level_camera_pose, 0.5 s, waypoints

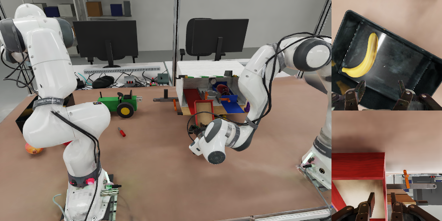R 187 645 881, -5 24 97, -100 3 -6, 29. L -728 534 1053, -1 100 1, 62 1 -78, 59. Camera 723, 0 53 85, 100 -1 0
R547661470495524597400503494029 L318633513499600501562501422059

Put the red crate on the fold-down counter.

R546663471494524597400502494029 L318634513499600501562501422060
